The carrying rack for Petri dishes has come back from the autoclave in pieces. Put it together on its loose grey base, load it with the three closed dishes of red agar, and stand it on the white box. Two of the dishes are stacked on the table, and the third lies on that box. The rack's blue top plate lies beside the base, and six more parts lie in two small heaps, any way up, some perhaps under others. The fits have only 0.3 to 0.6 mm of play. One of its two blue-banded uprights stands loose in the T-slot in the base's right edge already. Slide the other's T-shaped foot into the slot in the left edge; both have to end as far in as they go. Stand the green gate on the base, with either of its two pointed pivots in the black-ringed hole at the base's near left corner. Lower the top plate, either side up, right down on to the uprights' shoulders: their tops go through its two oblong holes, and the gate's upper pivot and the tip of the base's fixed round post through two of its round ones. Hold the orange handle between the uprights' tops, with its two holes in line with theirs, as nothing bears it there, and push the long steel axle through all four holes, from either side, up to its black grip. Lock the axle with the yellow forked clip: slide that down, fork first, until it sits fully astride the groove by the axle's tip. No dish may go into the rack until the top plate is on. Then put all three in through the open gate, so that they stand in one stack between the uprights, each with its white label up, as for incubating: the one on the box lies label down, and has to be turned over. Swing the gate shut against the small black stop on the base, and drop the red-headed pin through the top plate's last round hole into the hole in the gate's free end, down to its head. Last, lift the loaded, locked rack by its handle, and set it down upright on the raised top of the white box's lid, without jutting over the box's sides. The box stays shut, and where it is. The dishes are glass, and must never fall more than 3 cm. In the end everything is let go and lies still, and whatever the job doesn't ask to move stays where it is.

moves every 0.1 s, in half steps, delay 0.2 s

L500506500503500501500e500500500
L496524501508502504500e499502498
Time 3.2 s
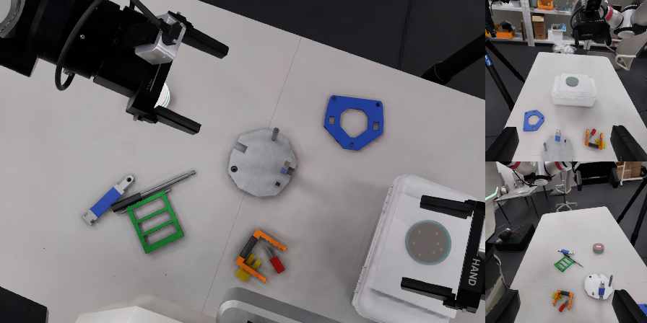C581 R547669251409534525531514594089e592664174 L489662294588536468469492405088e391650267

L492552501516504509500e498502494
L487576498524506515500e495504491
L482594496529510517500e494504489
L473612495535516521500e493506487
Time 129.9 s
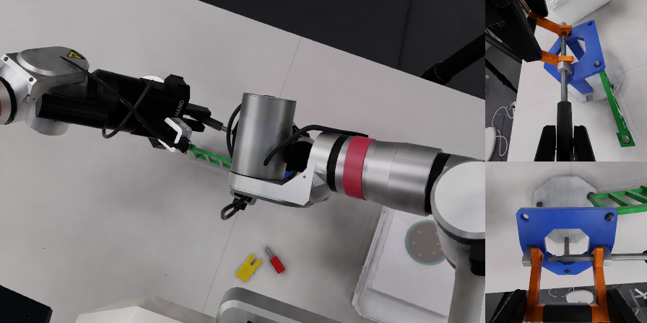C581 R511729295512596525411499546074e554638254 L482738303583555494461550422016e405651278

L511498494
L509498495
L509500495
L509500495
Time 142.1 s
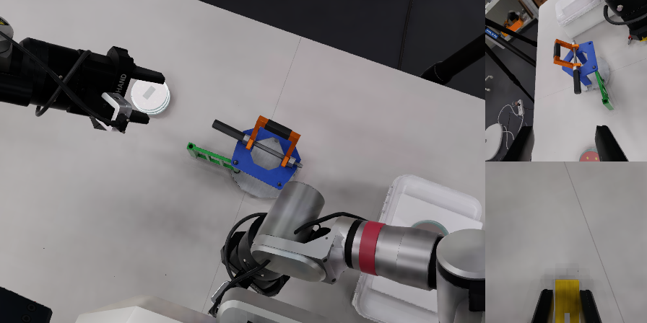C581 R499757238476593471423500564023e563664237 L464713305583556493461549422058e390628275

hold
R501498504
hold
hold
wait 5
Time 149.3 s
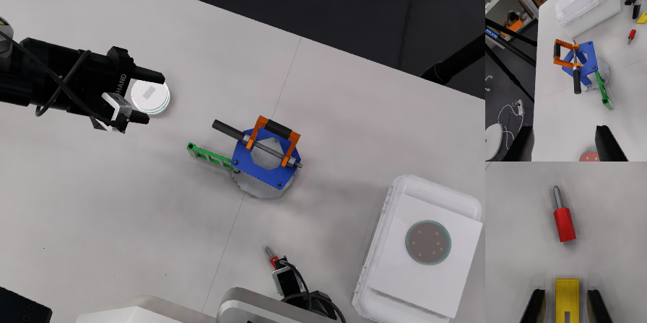C581 R520765224489594532594500534038e584674197 L464713305583556493461549422058e390628275

R501476502
R501454502
R499444503
R501444502
R501468502
R501492504
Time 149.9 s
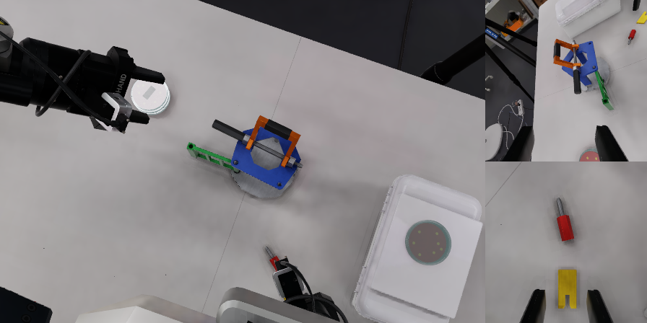C581 R520755224489594532594500534038e586672197 L464713305583556493461549422058e390628275

hold
hold
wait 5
R501502502497500499500e498502505
R502510506492498494500e491506516
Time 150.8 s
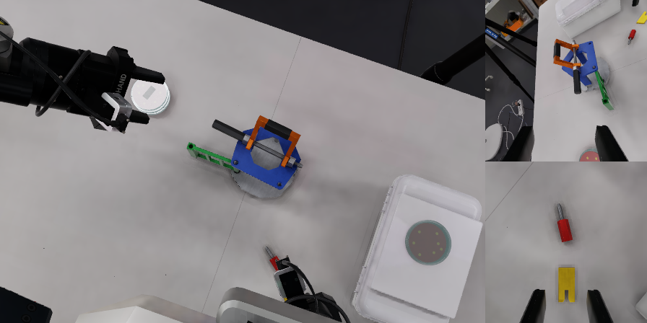C581 R520754225489594532594500534038e586671198 L464713305583556493461549422058e390628275

R501516510485498488500e482510532
R500516511480498486500e475510543
R495510510477496489500e475508543
R494506506480496492500e479504537
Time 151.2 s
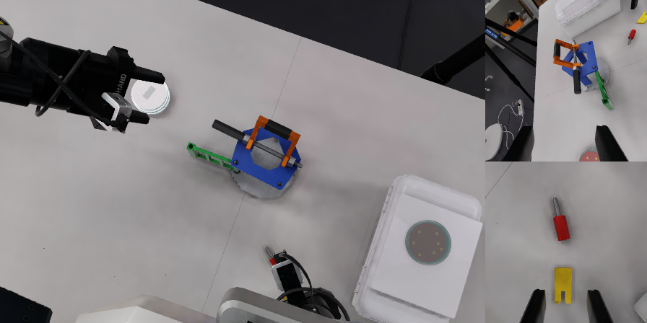C581 R521757225496598521594496535038e584672203 L464713305583556493461549422058e390628275

R496502506488498496500e485502524
R498500501495498498500e493500511
hold
hold
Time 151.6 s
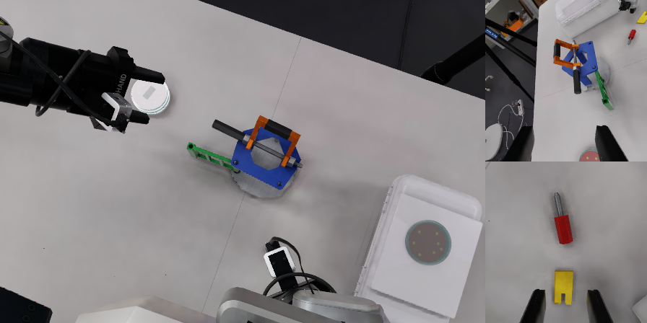C581 R521757227499599512593496537039e581673208 L464713305583556493461549422058e390628275

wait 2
R500502500497500499500e498500505
R505508502492500494500e491502512
R513514508486500490500e483504523
R515516512480502486500e475504532
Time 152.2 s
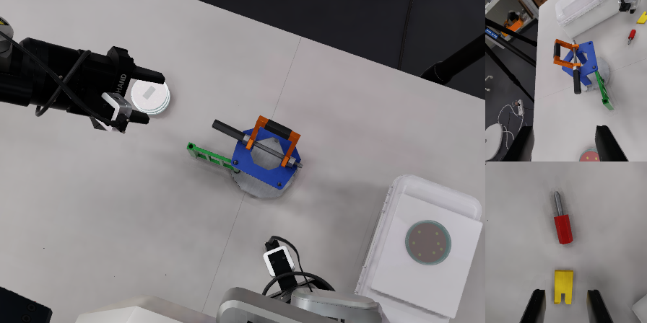C581 R521758226501600509592495538039e579673211 L464713305583556493461549422058e390628275

R513512512473504484500e467504539
R506506511470504487500e462502543
R500498511469506490500e463498545
R491490505468506492500e460498544
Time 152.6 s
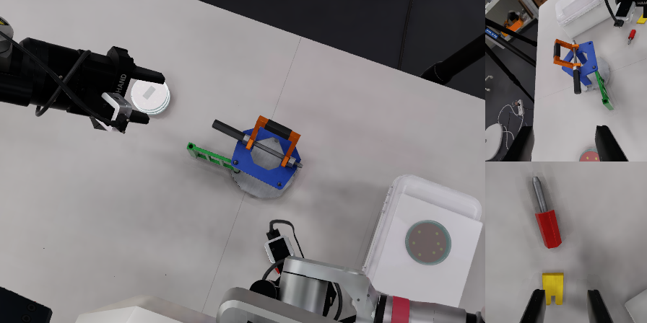C581 R524761228512599490593493537039e573674217 L464713305583556493461549422058e390628275

R483482506469504496500e461496539
R480478503473504497500e465496532
R480480503478504499500e473496525
R485488501488502502500e486496514
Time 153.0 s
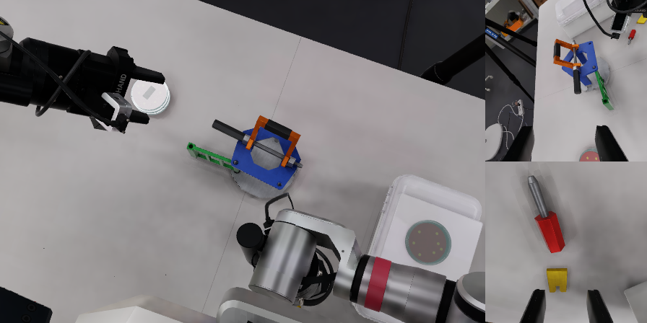C581 R521758228515593467594497535039e566673225 L464713305583556493461549422058e390628275

R497496503e496498506
R498498501
hold
hold
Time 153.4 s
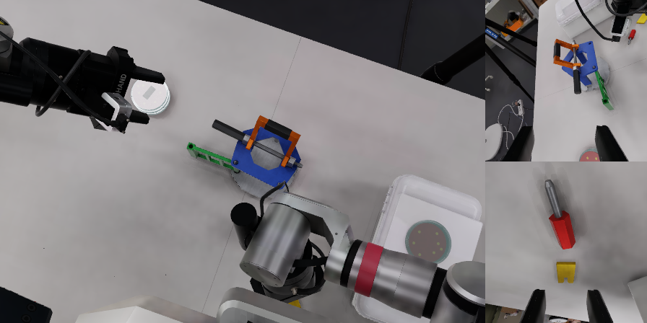C581 R519756228514591462594500534039e564673227 L464713305583556493461549422058e390628275

hold
R500502500
R500504500
R500506500
R499506498
R499508496
R499508496
R499508496
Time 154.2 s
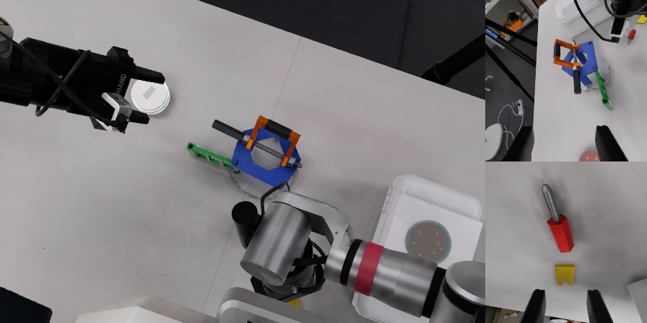C581 R520757228514592462594500534039e563673227 L464713305583556493461549422058e390628275

R499508496
R499506496
R501506496
R499508496
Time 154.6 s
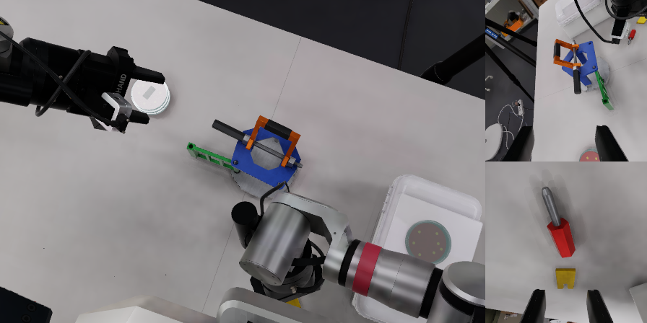C581 R519758228514591462594500534039e563674227 L464713305583556493461549422058e390628275

R499508496
R499508496
R501508496
R499506496
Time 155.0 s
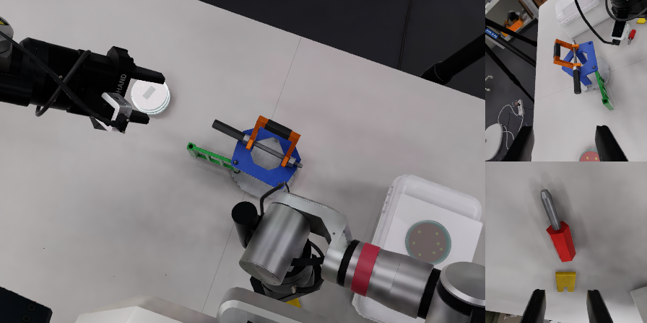C581 R519760228514592462594500534039e562674227 L464713305583556493461549422058e390628275

R499504496
R500506494
R502508493
R500508494
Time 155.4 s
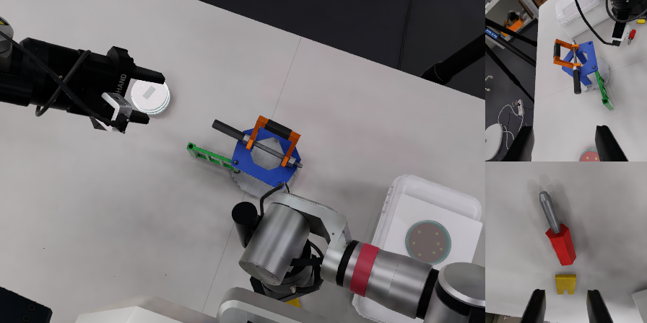C581 R519761228514592462594500534039e562674226 L464713305583556493461549422058e390628275

R500506494
R500506494
R500506494
R500508494
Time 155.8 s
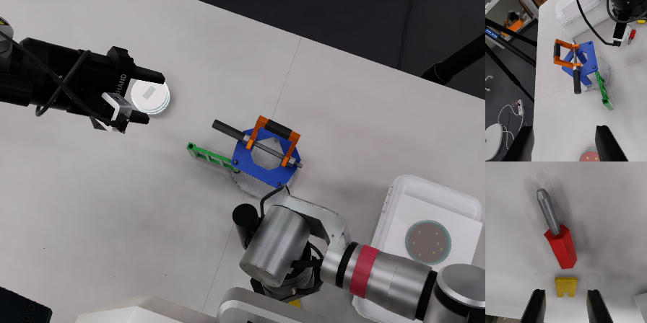C581 R520762228514592462594500534039e562675226 L464713305583556493461549422058e390628275

R500508494
R501506496
R501506496
R500508494
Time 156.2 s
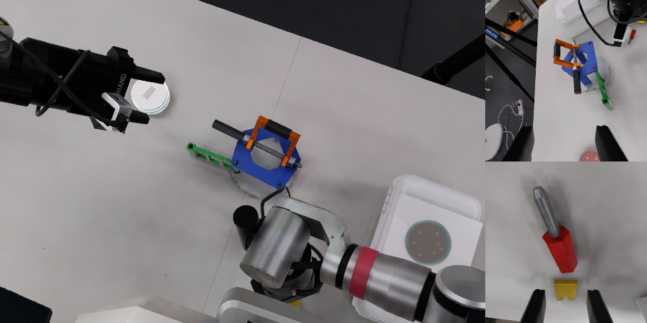C581 R520763227514591462594500534039e561675226 L464713305583556493461549422058e390628275

R500508494
R500506494
R500506494
R500508494
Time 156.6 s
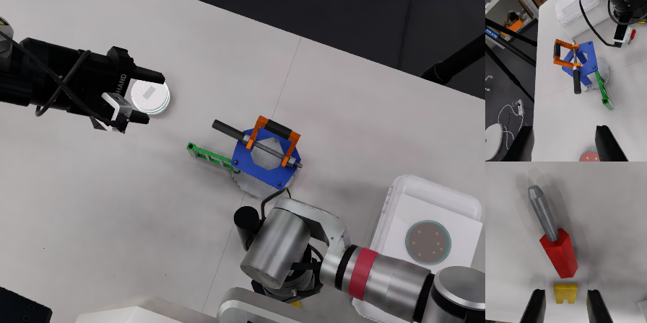C581 R520764227514592462594500534039e561675225 L464713305583556493461549422058e390628275

R500506494
R501502496
R499502496
hold
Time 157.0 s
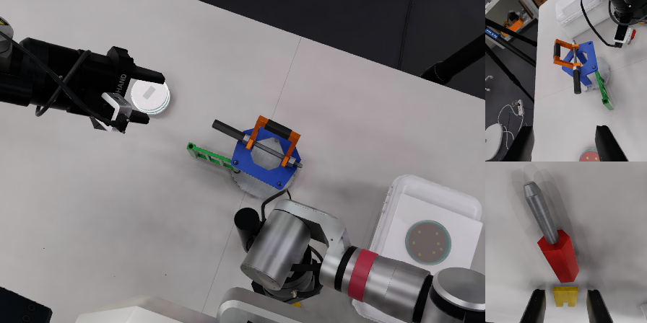C581 R520765226514591462594500534039e561676225 L464713305583556493461549422058e390628275

hold
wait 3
R500500500498502501461
R500500500498502501461
R500500500500500500475
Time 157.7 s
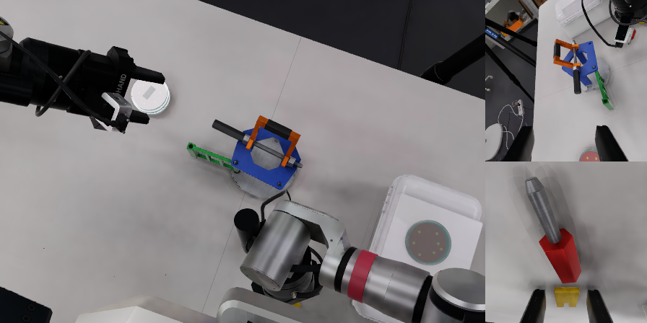C581 R520765226514591461594500534025e561676225 L464713305583556493461549422058e390628275

R500500500500500500478
R500500500500500500478
R500500500500500500478
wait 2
R500490500
R500480500
R501452510506498506490
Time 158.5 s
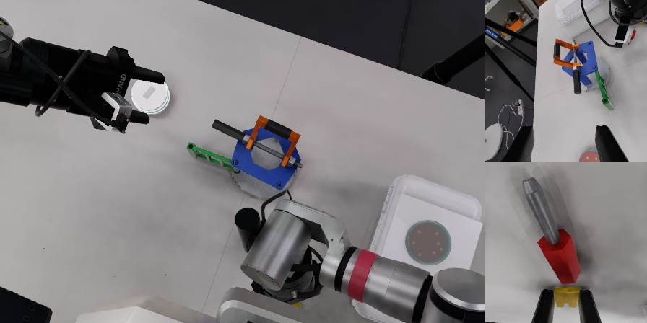C581 R520764226514591461594501534023e563675225 L464713305583556493461549422058e390628275

R503428520515494512490
R504432530521490516490
R503446533524488519490
R504450535524488521490
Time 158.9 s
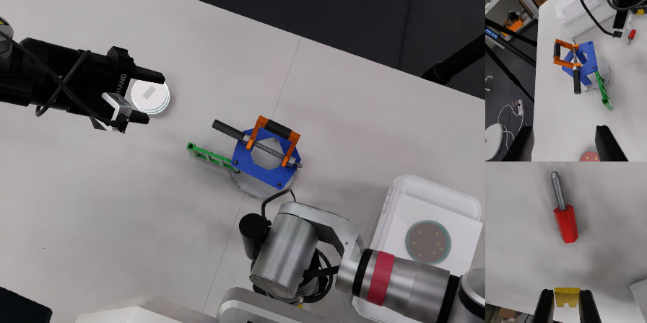C581 R520753228507595470592505538023e571671225 L464713305583556493461549422058e390628275

R501450534524488521490
R502452535526488518490
R503454533524488521490
R503454533524488521490
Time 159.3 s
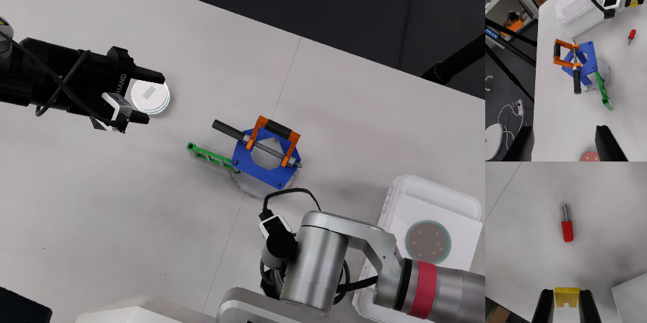C581 R520742235494599487587511547023e582664222 L464713305583556493461549422058e390628275

R502454531524490519490
R502454529524488519490
R504456530524488521490
R504456528524490521490
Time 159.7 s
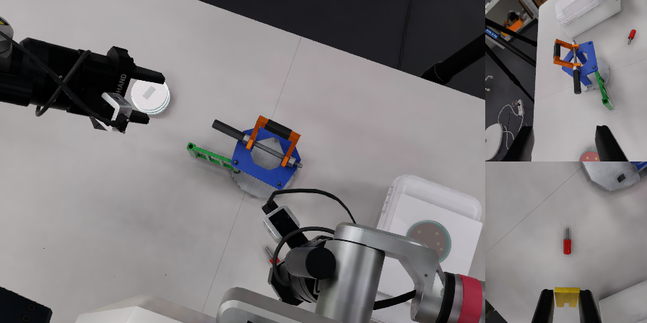C581 R520733242479598504581515557023e592657217 L464713305583556493461549422058e390628275

R504454528524490519490
R502454529524488519490
R502454529524488519490
R503474516512494511490
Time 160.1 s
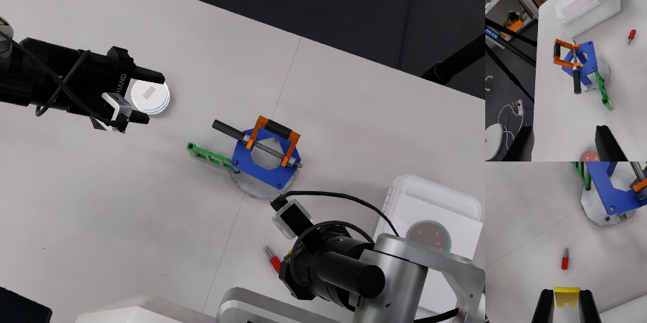C581 R520723248463591518573516567023e599650211 L464713305583556493461549422058e390628275

R504494505
hold
hold
hold
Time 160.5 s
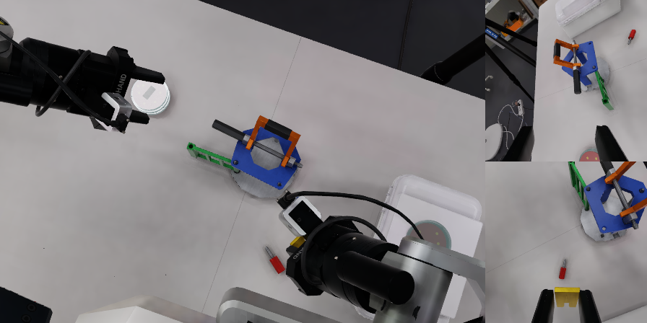C581 R520720250458588522570516569023e602647209 L464713305583556493461549422058e390628275

R499500504503500501490e501500497
R499502515506502504490e500500500
R498506530508504506490e499500503
R496508544512504509490e496502508
R493508558517504513490e495504510
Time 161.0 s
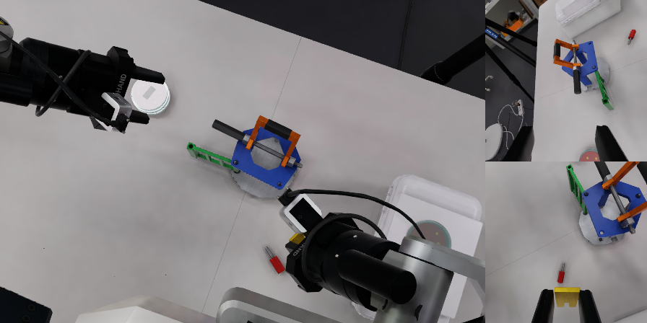C581 R520721253456586526571515569023e602647209 L464713305583556493461549422058e390628275

R495508563520504514490e493504511
R496508567520502514490e494504513
R497506569522500515490e493504515
R501502568524498515490e493504515
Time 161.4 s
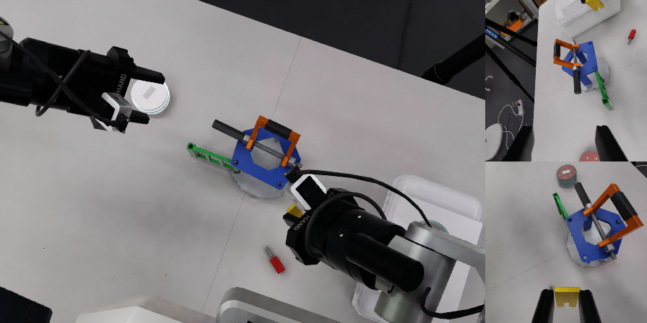C581 R518722266448577538571514569023e601647211 L464713305583556493461549422058e390628275

R502500561524496515490e493504515
R502500554524492515490e491504516
R503500544524488515490e491502516
R506496534522486514490e491502516
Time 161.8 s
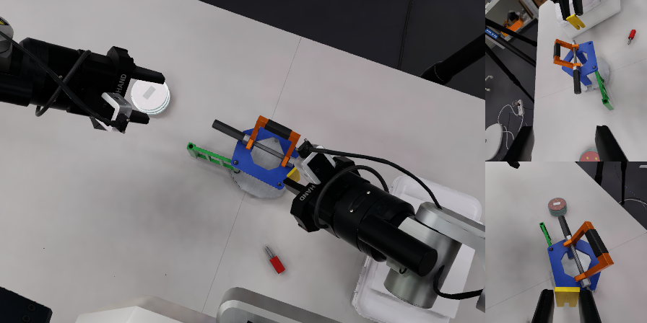C581 R519722279438562549567509573023e599648214 L464713305583556493461549422058e390628275

R505498521519482510490e493500515
R505498515518482509490e491502516
R505498507513482508490e492502513
R506498500511482507490e494500513
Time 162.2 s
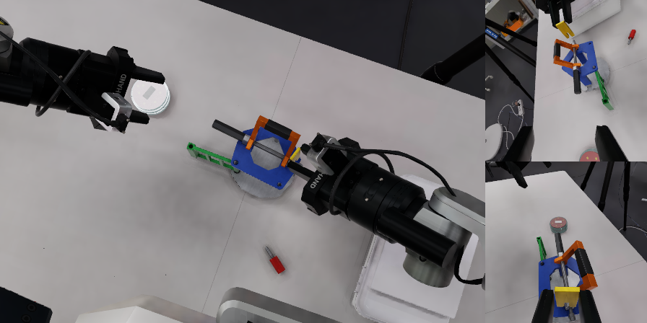C581 R520722285428548549557503582023e597649217 L464713305583556493461549422058e390628275

R507500495510482505490e493500511
R506502494508486504490e494502508
R502500495503490503490e496502508
R501500496503492501490e498500505
